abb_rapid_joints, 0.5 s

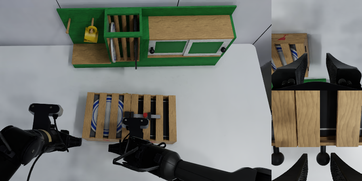R joints 62 108 -67 -14 50 75, 203 -5 81, 17 0 -99, -9 -100 -2, 29. L joints -25 74 -47 3 56 -20, 229 217 171, 18 -3 -98, 11 99 -1, 35. Camera 137 -3 799, 35 -1 -94, -5 -100 0
T_ROB_R: MoveAbsJ [61.7,107.6,-67.1,-14.4,50.2,75.1], vmax, fine, tool0;
T_ROB_R: g_MoveTo 28.9;
T_ROB_L: MoveAbsJ [-24.8,74.4,-46.6,3.3,55.6,-19.6], vmax, fine, tool0;
T_ROB_L: g_MoveTo 35.3;

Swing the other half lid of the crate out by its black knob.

T_ROB_R: MoveAbsJ [61.1,104.6,-68.0,-13.8,54.7,73.0], vmax, fine, tool0;
T_ROB_R: g_MoveTo 12.4;
T_ROB_L: MoveAbsJ [-26.5,75.1,-46.8,3.7,55.6,-21.5], vmax, fine, tool0;
T_ROB_L: g_MoveTo 34.5;
